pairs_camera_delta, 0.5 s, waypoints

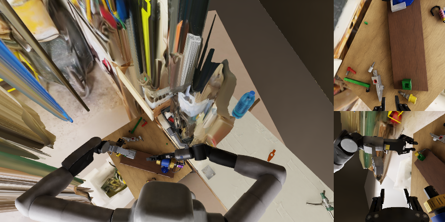R -82 247 1015, -93 22 31, 33 8 94, 44. L -266 215 1187, 23 17 96, -30 95 -9, 22. Camera 1202, 1 -47 -88

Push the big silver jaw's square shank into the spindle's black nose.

R: position x=+0 y=+0 z=+0 grip=+1 | L: position x=-6 y=-18 z=+25 rotation rx=-6.1 ry=-5.3 rz=-0.9 grip=-1
